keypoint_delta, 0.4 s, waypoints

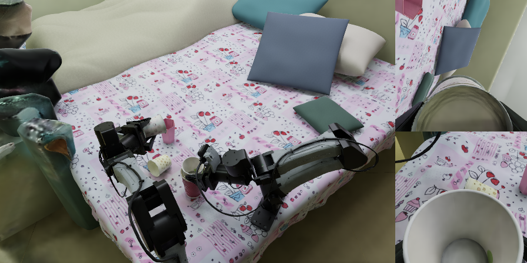R -12 771 585, -86 33 39, 41 -2 91, 72. L -163 686 697, 51 17 84, -23 -92 32, 59. Camera 901, 0 71 70, 100 0 0

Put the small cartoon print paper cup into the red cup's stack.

R500500500502500504498500496 L499497501502503498499496502
